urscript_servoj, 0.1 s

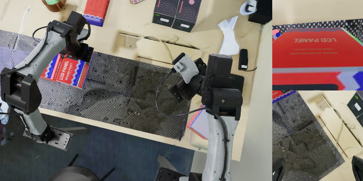R joints 16 104 116 -76 -25 -43, 374 -131 288, 27 52 -81, 90 -43 2, 97. L joints -3 116 92 -68 -1 -5, 376 292 75, -3 1 -100, 4 -100 -1, 92. Camera 171 -45 1035, 14 5 -99, 33 -94 0
servoj([0.2752, 1.8121, 2.0305, -1.3335, -0.4422, -0.7541]) # right
rq_move(2) # right
servoj([-0.0533, 2.0254, 1.6086, -1.1871, -0.0138, -0.0914]) # left
rq_move(16) # left

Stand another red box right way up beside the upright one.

rq_move(0) # right
servoj([-0.0420, 1.9976, 1.5856, -1.1675, -0.0027, -0.0894]) # left
rq_move(52) # left
